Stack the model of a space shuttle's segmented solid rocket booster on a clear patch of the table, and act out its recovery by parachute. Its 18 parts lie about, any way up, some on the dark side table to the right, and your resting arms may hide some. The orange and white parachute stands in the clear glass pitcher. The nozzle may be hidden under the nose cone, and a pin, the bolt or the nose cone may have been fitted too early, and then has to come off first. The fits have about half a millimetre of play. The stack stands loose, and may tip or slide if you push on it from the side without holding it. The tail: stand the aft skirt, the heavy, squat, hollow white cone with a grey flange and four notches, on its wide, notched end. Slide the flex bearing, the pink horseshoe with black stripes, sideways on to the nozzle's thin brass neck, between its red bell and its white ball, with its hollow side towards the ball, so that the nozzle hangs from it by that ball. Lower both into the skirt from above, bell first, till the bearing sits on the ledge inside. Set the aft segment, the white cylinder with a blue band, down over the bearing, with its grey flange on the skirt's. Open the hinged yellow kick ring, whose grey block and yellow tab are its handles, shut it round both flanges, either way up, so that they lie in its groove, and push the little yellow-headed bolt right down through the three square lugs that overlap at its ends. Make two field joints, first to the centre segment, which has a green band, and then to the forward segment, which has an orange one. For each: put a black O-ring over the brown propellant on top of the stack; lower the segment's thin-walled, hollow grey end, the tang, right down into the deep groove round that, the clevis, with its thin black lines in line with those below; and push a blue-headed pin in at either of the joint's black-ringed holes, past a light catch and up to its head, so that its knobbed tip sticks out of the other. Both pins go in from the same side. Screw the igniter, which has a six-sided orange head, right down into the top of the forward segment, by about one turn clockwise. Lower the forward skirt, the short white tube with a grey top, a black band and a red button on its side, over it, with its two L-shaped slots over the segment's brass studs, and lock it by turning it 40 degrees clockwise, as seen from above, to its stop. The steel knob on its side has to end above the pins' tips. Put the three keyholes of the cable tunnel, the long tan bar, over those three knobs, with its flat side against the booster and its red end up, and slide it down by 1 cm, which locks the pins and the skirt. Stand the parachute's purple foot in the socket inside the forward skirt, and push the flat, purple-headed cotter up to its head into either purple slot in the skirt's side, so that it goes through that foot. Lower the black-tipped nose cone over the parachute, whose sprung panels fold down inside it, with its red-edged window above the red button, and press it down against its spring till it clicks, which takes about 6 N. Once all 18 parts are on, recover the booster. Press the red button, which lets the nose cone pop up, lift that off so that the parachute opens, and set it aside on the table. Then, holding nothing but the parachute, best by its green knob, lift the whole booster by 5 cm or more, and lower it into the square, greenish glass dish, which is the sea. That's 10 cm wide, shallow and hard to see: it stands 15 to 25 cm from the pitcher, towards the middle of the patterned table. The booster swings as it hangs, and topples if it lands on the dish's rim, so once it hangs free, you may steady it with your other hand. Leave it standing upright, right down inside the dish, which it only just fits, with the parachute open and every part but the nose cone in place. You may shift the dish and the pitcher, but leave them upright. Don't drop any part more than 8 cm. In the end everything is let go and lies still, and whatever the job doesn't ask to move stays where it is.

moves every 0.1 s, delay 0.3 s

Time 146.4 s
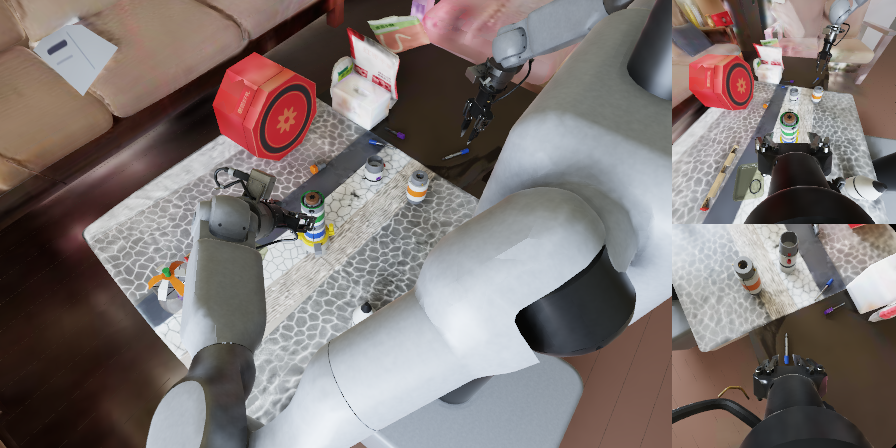C555 R599733495484599495462499592033e647592451 L480699397534571562588500452079e471623265

hold
hold
hold
hold
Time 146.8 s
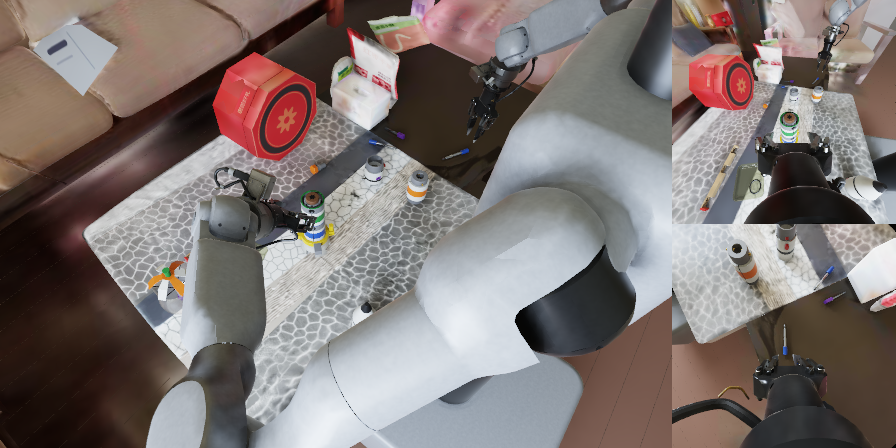C555 R602734497486599495462499592033e645593452 L480699397534571562588500452079e471623265

R498511500
R497521500
R500522498
R503517500
R502514501
R501512500
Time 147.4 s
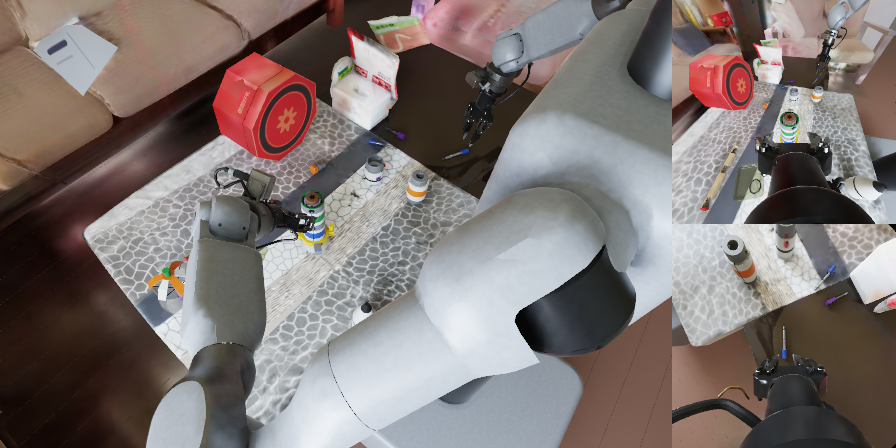C555 R600741496486599495462499592033e642597453 L480699397534571562588500452079e471623265

R502507500
R503506500
R501508499
R501509499
